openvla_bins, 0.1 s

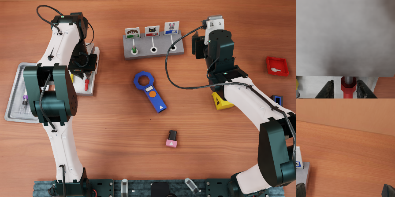R 197 -214 835, 1 -72 70, 99 -10 -12, 71. L -229 -82 933, -3 53 85, 100 5 0, 24. Camera 897, -1 -32 -95

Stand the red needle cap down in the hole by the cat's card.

128 128 128 128 128 128 192 128 128 128 127 128 128 61
